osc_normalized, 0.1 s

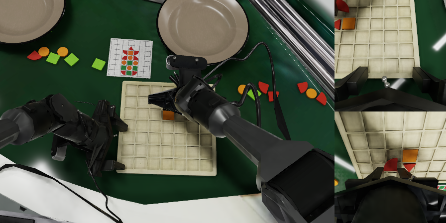R 351 -41 31, 34 2 -94, -7 100 0, 24. L 229 89 21, 7 -51 -86, -100 -10 -2, 76. Camera -7 -1 865, 37 0 -93, 12 -99 5

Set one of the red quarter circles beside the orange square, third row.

[-0.004, -0.008, -0.022, -0.011, 0.011, 0.000, 0.72, 0.000, 0.000, 0.000, 0.000, 0.000, 0.000, -0.82]
